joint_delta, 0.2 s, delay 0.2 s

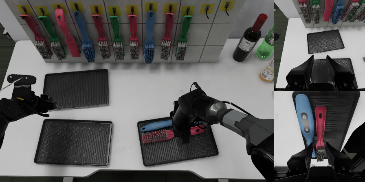R joints 37 107 -59 7 46 111, 257 -107 58, -2 9 -100, -99 -14 0, 38. L joints 13 73 -40 -21 29 31, 310 336 169, 56 -4 -83, -7 -100 1, 38. Camera -6 -2 853, 46 4 -89, 3 -100 -3

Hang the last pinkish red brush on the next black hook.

R501507514501483496495 L500500500500500500501
